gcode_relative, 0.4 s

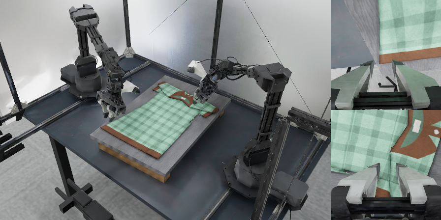R 139 -100 142, -15 47 -87, 96 29 -1, 25. L -178 124 127, -26 5 -96, -15 -99 -1, 28. Camera -827 -729 989, 60 50 -62, 64 -77 0

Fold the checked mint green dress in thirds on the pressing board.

T1 G91 G1 X0.0 Y0.0 Z0.0 A0.0 B0.0 C0.0 S25.5
T2 G91 G1 X2.7 Y0.6 Z-15.2 A0.3 B-0.1 C-0.9 S28.2
